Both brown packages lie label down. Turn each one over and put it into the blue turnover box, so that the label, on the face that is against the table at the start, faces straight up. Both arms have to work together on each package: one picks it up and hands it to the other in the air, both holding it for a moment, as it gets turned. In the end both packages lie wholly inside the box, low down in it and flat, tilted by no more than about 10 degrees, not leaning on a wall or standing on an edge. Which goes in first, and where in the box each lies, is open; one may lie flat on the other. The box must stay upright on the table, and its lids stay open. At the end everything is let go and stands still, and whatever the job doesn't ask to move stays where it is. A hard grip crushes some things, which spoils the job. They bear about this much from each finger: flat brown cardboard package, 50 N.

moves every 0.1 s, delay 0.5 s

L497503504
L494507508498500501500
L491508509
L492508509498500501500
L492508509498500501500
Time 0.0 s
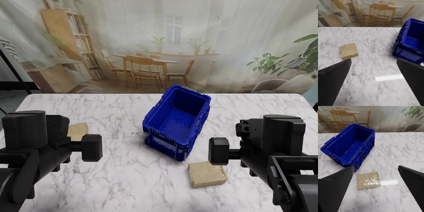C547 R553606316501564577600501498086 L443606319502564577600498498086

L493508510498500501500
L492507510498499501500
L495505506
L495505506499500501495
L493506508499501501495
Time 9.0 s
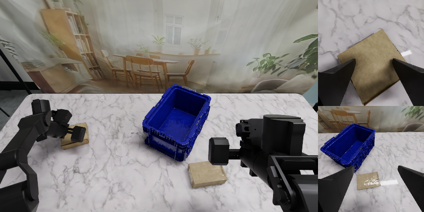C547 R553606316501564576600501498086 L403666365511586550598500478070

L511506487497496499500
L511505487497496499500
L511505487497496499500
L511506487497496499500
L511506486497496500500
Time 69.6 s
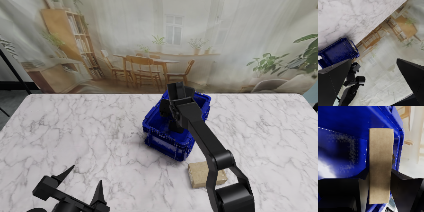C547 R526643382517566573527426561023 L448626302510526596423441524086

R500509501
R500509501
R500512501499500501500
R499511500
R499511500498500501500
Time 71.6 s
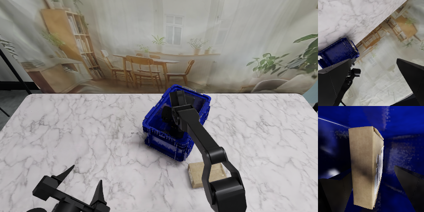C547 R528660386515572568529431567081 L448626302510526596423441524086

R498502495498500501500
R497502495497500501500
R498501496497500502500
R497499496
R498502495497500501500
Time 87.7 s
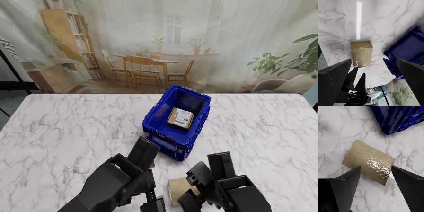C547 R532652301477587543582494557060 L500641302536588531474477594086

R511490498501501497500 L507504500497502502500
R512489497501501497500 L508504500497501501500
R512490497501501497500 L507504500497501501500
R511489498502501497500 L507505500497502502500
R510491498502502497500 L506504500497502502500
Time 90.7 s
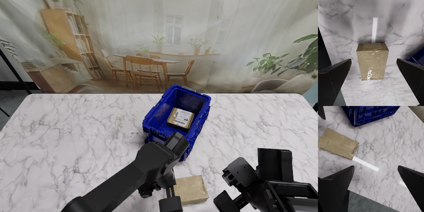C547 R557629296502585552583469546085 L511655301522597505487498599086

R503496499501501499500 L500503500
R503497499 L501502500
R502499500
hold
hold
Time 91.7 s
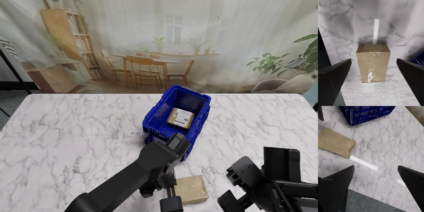C547 R559627295505585553583467545085 L511657301521598503487500599086

L507506501
L504506501
L503507501
L502509500
L502509500
L501507500
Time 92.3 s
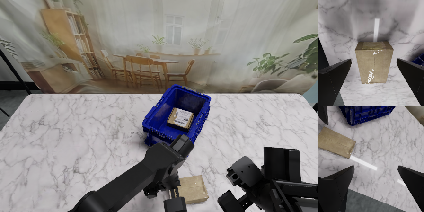C547 R559627295505585553583467545085 L515660302521598503487500599086

L501506500
L501507501
L501507500
L501506500
L501505500
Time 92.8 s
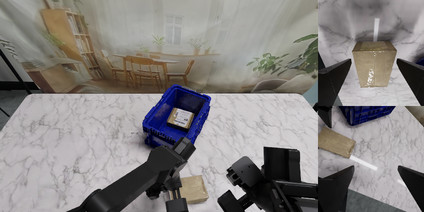C547 R559627295505585553583467545085 L516664302521598503487500599086

L501505500
L500503500
L501503500
L501504500
L502505500
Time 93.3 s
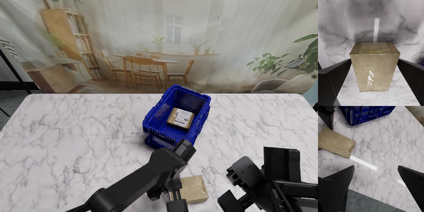C547 R559627295505585553583467545085 L516667302521598503487500599086

L501505500
L501504501
L501504501
L501505500
L501504500
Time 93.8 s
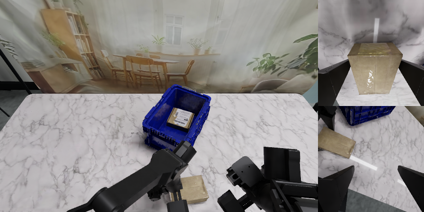C547 R559627295505585553583467545085 L517669302521598503487500599086

L500503500
hold
L500500500499500500492
L500500500499500500492
L500500501500500500484
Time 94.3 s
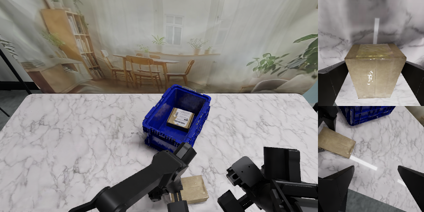C547 R559627295505585553583467545085 L517671302521598503487500599086

L500500500500500500484
L500500499500500500484
L501500499500500500484
L500500500500500500492
L500500501500500500492
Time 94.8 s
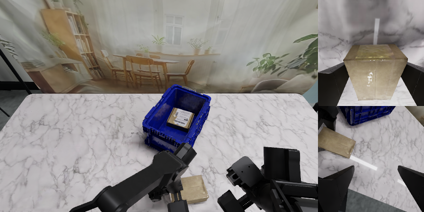C547 R559627295505585553583467545085 L517671302521598503487500599073

L500500500500500500492
hold
hold
hold
hold
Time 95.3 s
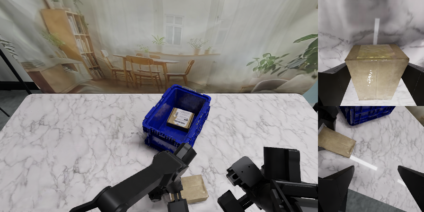C547 R559627295505585553583467545085 L517671302521598503487500599069

R498499500500499499500 L500494501
R496498501500498500500 L499488501501500499490
R495498502499498500500 L499484501502501498490
R495498502499498500500 L499484501
R494498503499497500500 L499485501501501499490
R495500502 L499485501501501499490
R497500501 L500490501
R495499502499498501500 L498491502504502497490
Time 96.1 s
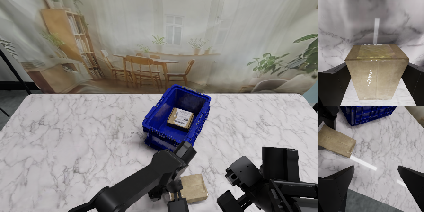C547 R558627295505585553582467546085 L517668303522597504487499599069

R493498503499497501500 L497489504507503495490
R491497504499496500500 L496486504509504493490
R493498503499497500500 L496488504507503494490
R491497504499497500500 L495490505509504494490
R488497504498495501500 L494489506511506493490
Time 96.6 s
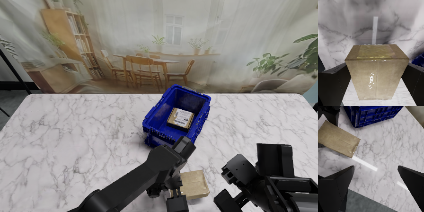C547 R556626296503586552581468549085 L516662303524597506489497599069

R489496504499496501500 L495491505510505494490
R490497504498496501500 L495491506511504494490
R488497505498495500500 L495492506513505494490
R489497504498496500500 L495492506511504494490
R489497504499496500500 L495492505511504495490
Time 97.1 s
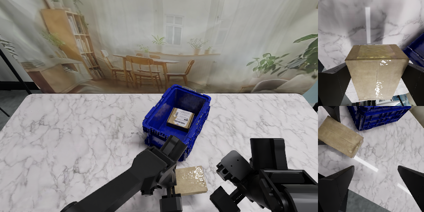C547 R551625298498587550577470556085 L514656306536591519495481598069

R488497505498496501500 L495491505512504495490
R489497504498496501500 L495492506512504496490
R488497504498496501500 L495492506512504496490
R487497505499496500500 L495491506513504496490
R488497505499496500500 L495492506512504496490
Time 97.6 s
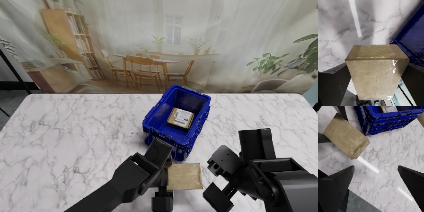C547 R546623300494588547573472562085 L511652309546582533498464593069

R488497505498496500495 L494492506513503497490
R488496505498496500495 L494492505514503497490
R488496504498496501500 L495492505513503497490
R488497505498496501500 L495492505513503497490
R487497505498496500500 L495491506514503498490
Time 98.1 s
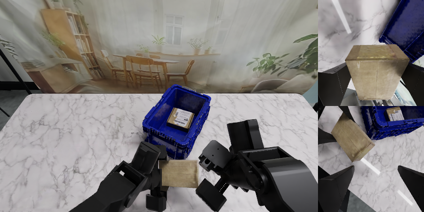C547 R539622303490589544569474568085 L509648312555570546501445583069

R487497504498496500500 L496491506513503498490
R488496505499496500500 L495492505513502498490
R488497505498497500500 L494491506514502498490
R489497504498497500500 L495492505513501499490
R488496504498497501500 L495492505513501499490
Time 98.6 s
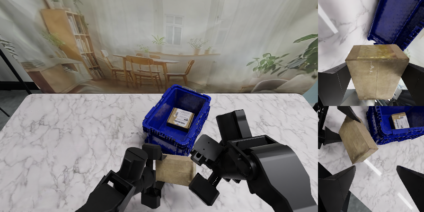C547 R533620305486591540564478573080 L506644315561555557502427568069

R487497505498496501500 L494492505514501499490
R488497505498497500500 L494492505513502500490
R488497504498497500500 L495492505513501500490
R488497505498497500500 L495492505514501500490
R488497505498496500500 L495493505514500500490
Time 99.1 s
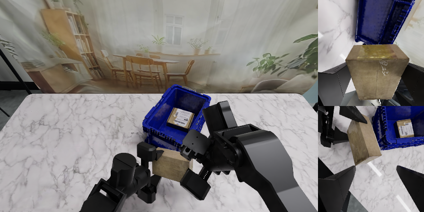C547 R528619307484592536560480578080 L504640318564540566502414550069

R489497504499497500500 L495494505512500500490
R490497503499498500500 L496495504511500500490
R490498503498498500500 L496494504511500500490
R492498504 L496496503509500501490
R493498503499498500495 L497495503508500501490
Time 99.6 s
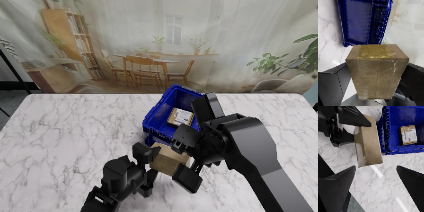C547 R521617310482593532555483581080 L501636321565522573502404528069

R494498503499498500495 L497495503508500500490
R493498502 L497497502507499500490
R494499502499498500500 L497497502507499500490
R495499502 L498497502506499501490
R495498502 L498498502505500501490
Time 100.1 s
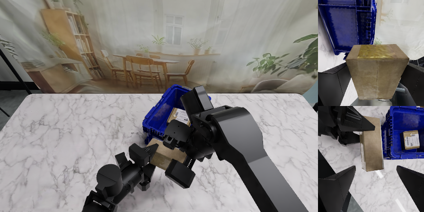C547 R517616311480594529552485584078 L499633323565510575503401511069

R496499501499499500500 L499498502504500501490
R496500501 L499498501503500500490
R497499502 L499498501504500500490
R496499502500499500500 L498498502505500500490
R495499501 L499497502505500501490
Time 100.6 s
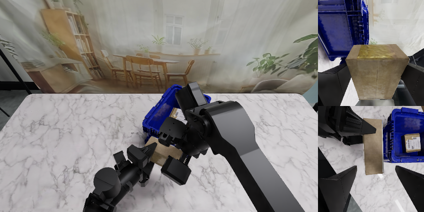C547 R514615312480594528550486585075 L498631324565502576503400500069

R496499501499499500500 L499498501505499501490
R496499502 L499497501505499500490
R496499502499499500500 L498498501504500500490
R496499501 L498498502504500501490
R496499502 L498498502504499501490
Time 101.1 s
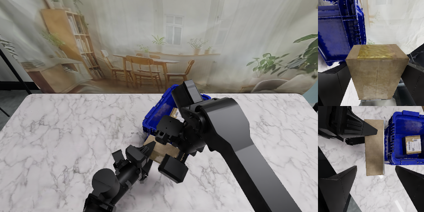C547 R512615313479594526549487586075 L497630325564496577503400492069

R498499501 L500498501
hold
hold
hold
hold
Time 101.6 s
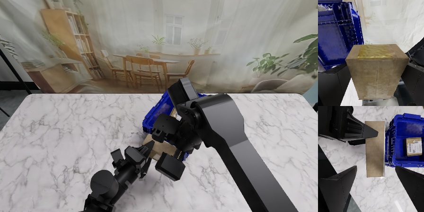C547 R510614314479594525548488587075 L496629326564491577505401485069

R497504502499499500500
R494509504
R492511505
R493511505
R495508503
R497507502
R497508502
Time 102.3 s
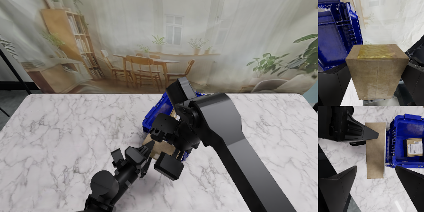C547 R509616315479595524547488587075 L496629326564491577505401484069

R497509502
R497507503500500501500
R497506502
R498507502
R498505501
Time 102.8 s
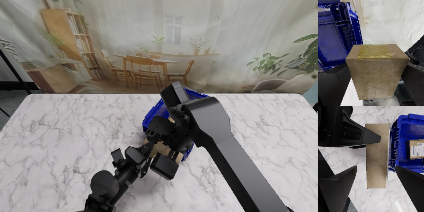C547 R507620316479595524547489588075 L496629326564491577505401484069

R498504501
R498504501
R499505501
R499505501
R499505501
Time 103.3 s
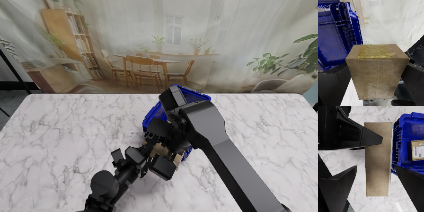C547 R506624317478595524547489588075 L496629326564491577505401484069

R499503501
hold
hold
hold
hold
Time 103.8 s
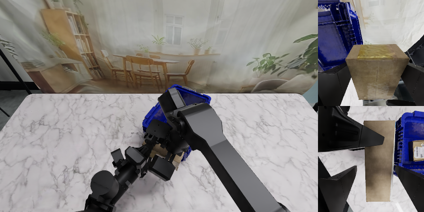C547 R505626318478595524547489588075 L496629326564491577505401484069

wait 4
R500500500503498499500
R499501500505496497500
R499502501504497498500
R499503502
R499504501
R499504501
R499504501498502501500
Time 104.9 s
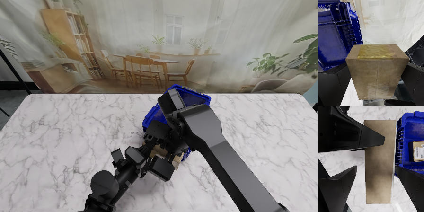C547 R505626318479594526545486588075 L496629326564491577505401484069

R499503501497503502500
R499503501498502502492
R500501500499501501492
R500500500500500500485
R500500500500500500485
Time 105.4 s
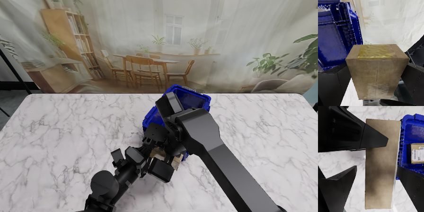C547 R504628318479594527544484588075 L496629326564491577505401484069

R500500500500500500485
R500501500500500500485
R500500500500500500485
R500500499500500500485
R500499500500500500485
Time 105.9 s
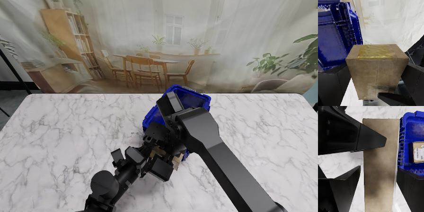C547 R504628319478594526546487588044 L496629326564491577505401484069

R500500500500500500485
R500500500500500500485
R501500500500500500492
R501500500500500500492
R500500500500500500492
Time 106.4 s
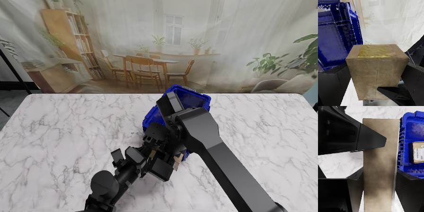C547 R504628318478594525546487588033 L496629326563491577505401484069

hold
hold
hold
L500500500500500500518
L500500500500500500518
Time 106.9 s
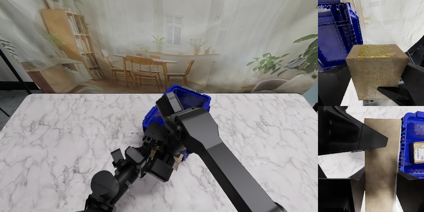C547 R504628318478594525546487588033 L496629326563491577505401485069

L499499500500500500513
hold
hold
hold
hold
hold
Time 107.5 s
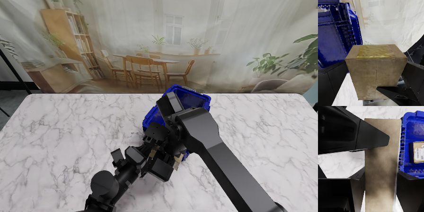C547 R504628319478594525546487588033 L496628326563491577505401484086

hold
L496501496498500501500
L492502491496500503500
L492504490495499504500
L492504490497499503500
L492504489498500502500
L491504489
L491505489498500501500
L491505488
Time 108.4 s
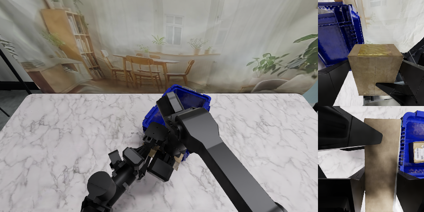C547 R504628319478594525546487588033 L494629323563496577508401489085

L491504488498500502500
L494503493
R501497504502500498490 L493501496499498501500
R502493507504500497490 L489499496499495500500
R502491509505500497490 L486499495498494501500
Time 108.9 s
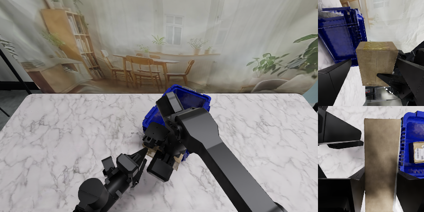C547 R504628319478594525546487588033 L489631318563500578510401492085

R502492509504500497490 L485499495498494501500
R502492509504500497490 L486499495498495501500
R502492509504500496490 L486499495498495500500
R501492509505500496490 L486498495498494500500
R503493510505500496490 L486500494497494501500
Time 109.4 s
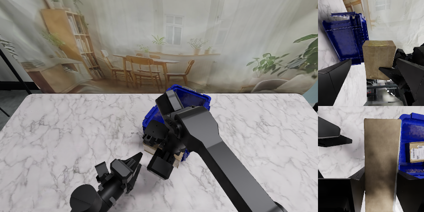C547 R505626321481594530546482587033 L485630315559502581512401494085

R503493510505500497490 L486499495498494501500
R502493510505500497490 L485498495498494501500
R502493510505500496490 L486498495498495501500
R502494509504500496490 L487499496498495500500
R502494510504500497490 L487499496498495500500
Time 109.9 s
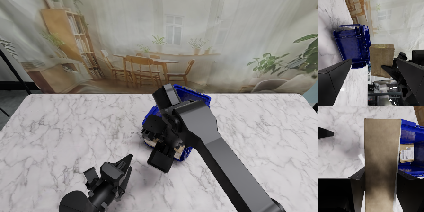C547 R506623325486592536544473585033 L477630312551506586514401498085

R502495511505501497490 L487498495498494501500
R502494511505501496490 L485499495498494501500
R502494511505501496490 L486499495498494501500
R502494511505501496490 L485498495498494501500
R503496509504500497490 L489499495498495501500
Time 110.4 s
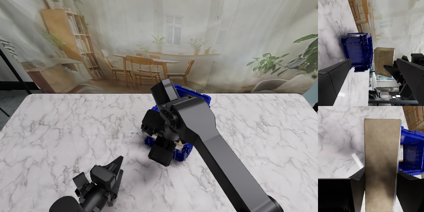C547 R507619330491590543542464583033 L471628310543509590515401502085

R502496510504500497490 L488498496499495500500
R502498512505501496490 L487498496499494500500
R502497512505502496490 L487499495498494501500
R502498511504501497490 L489499495498495501500
R502497509504501498490 L490498496498496501500
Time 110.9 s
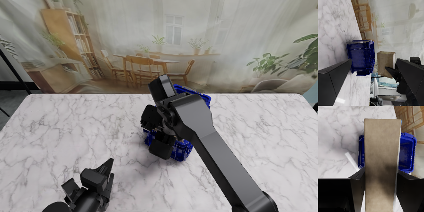C547 R508617336498586551541454579033 L464628307533513593516402508085

R502498509503501497490 L490498497499496501500
R502499508503501497490 L492498498499496500500
R502499507503500498490 L492498498499496500500
R501501506502500498490 L493498497499497500500
R501501506502501498490 L494499497499497500500
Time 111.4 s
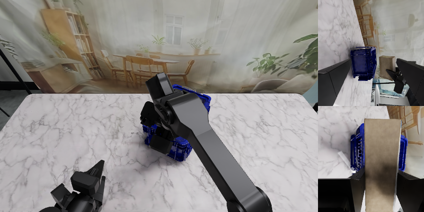C547 R509616341502582557539447575033 L458627305525516596516402512085

R501501506 L494498498
R501500506502501499490 L495499499500498501500
R500500505 L495499499499497501500
R501500505502501498490 L496498498
R501501505 L495499498500498500500
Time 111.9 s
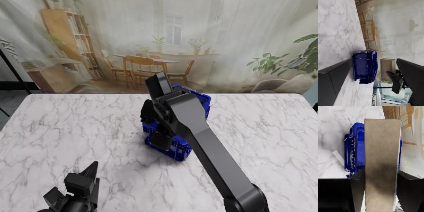C547 R510616345507579560538442572033 L454627304519518597516402514085

R501500504502501498490 L495499499500498500500
R500500504 L496500498499498500500
R501500505502500499490 L496500498
R501499504 L496499498500498500500
R501501504501501499490 L496499499500498501500
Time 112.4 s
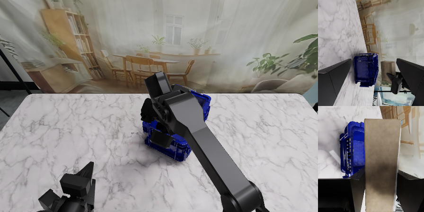C547 R511616347510577563537439570033 L451626303515518597516403516085

R501500504502501498490 L496499499499498501500
R501500505 L495499499
R500500503 L498499499
hold
hold
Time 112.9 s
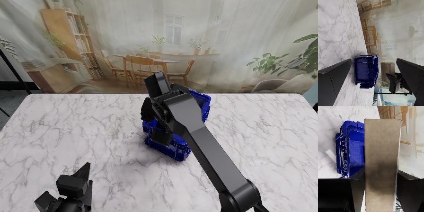C547 R511616349511576565536437568033 L450626302512519597516403517085

hold
hold
R503502506501501500490
R506504510502501499490
R507507512
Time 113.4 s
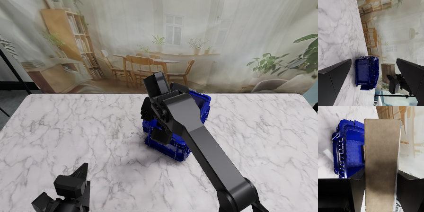C547 R511616350512574566536435567033 L448626302510520597516403518085

R506506512502500499490
R506505512502500499490
R506506513502500499490
R504504510
R504505509502500499490
R506504511
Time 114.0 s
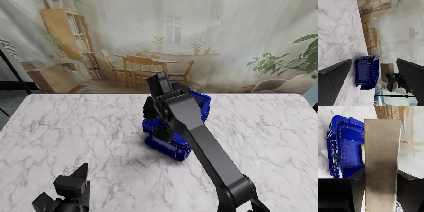C547 R513618355514573567536433565033 L448626302510520597516403518085

R506505512502500499490
R506504512503500499490
R506506512
R505506512502500499490
R505504509
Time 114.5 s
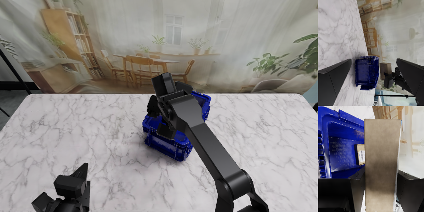C547 R516621360514571569535431563033 L448626302510520597516403518085

R505504509502500499490
R506505511
R506506513502500498490
R506506513
R505505512502499499490
